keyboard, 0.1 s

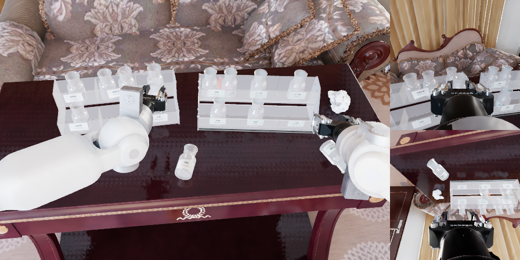R 314 637 591, 6 53 85, -100 0 7, 53. L -94 685 738, 15 34 93, 99 -1 -16, 34. Camera 838, 1 76 65, 100 -1 0

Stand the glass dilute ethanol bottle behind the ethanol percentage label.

L> a1 f2 w7 x34
